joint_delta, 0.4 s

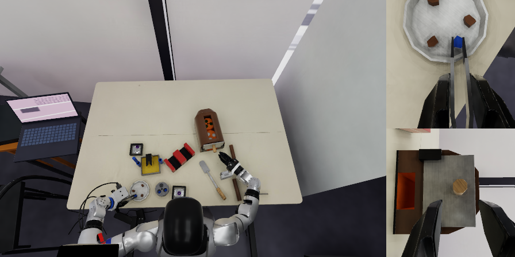R joints -27 -39 -7 38 -75 -64 -22, 346 -164 98, 70 72 -1, 1 0 100, 37. L joints 58 82 36 -10 -34 6 -56, 134 300 48, 22 -38 -90, -83 -56 4, 18. Camera 29 -30 1069, 43 1 -90, 0 -100 0

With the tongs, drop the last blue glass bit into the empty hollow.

R500500500500500500500499 L436476455475440456501485
